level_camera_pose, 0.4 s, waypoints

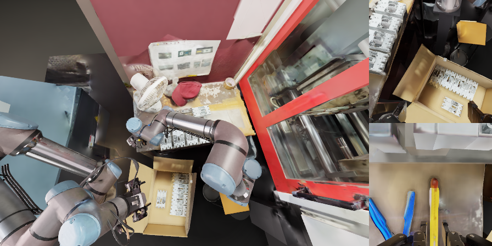R -199 953 207, 0 100 -1, 18 -1 -98, 25. L -118 682 -106, 34 93 13, 35 0 -94, 88. Camera 974, 8 94 33, 100 -8 0
R450738302500600499518499402025 L471671223534593513535500406088

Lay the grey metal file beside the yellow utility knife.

R452706294501600500517500401024
